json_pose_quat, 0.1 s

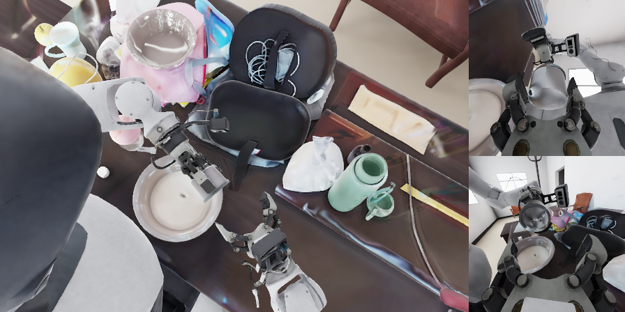R 283 -132 215, 41 89 19, 91 -40 -10, 119. L 282 -65 242, -24 -95 -21, -29 -14 95, 80. Camera 151 -205 1007, 27 17 -95, 55 -84 0
{"right": {"position": [0.283, -0.132, 0.215], "rotation": [0.450, -0.554, -0.315, -0.626], "gripper": 0.119}, "left": {"position": [0.282, -0.065, 0.242], "rotation": [0.628, 0.754, -0.192, 0.000], "gripper": 0.080}}

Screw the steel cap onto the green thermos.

{"right": {"position": [0.301, -0.153, 0.204], "rotation": [0.414, -0.558, -0.301, -0.653], "gripper": 0.120}, "left": {"position": [0.284, -0.064, 0.244], "rotation": [0.618, 0.770, -0.159, 0.003], "gripper": 0.039}}
